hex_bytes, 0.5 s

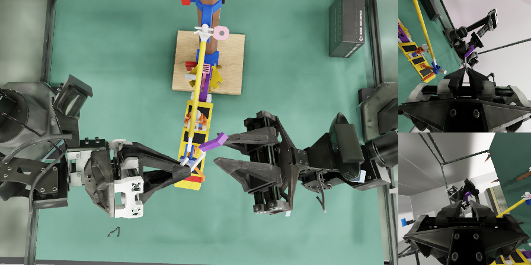R 22 442 51, -81 -58 13, -4 27 96, 24. L -39 432 27, 93 35 10, 36 -84 -42, 4. Camera 795, -3 98 17, 100 3 0

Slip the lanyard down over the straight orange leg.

7F57F97FE799832812AC680680B7FA8058087FBF34
